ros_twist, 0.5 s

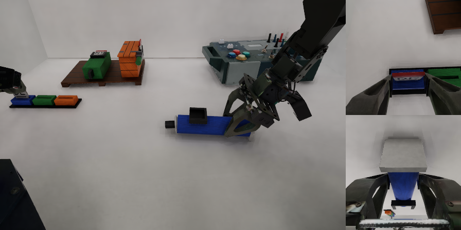R 250 -94 25, 4 49 -87, -100 9 0, 43. L 373 462 58, 73 -1 -68, -2 -100 -1, 39. Camera -111 29 324, 80 1 -60, 0 -100 -1

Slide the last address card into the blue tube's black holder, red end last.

right_twist: {linear: {x: 0.000, y: 0.000, z: 0.000}, angular: {x: 0.00, y: 0.00, z: 0.00}}
right_gripper: {position: 0.032}
left_twist: {linear: {x: 0.007, y: -0.001, z: 0.068}, angular: {x: 0.00, y: 0.01, z: -0.01}}
left_gripper: {position: 0.028}
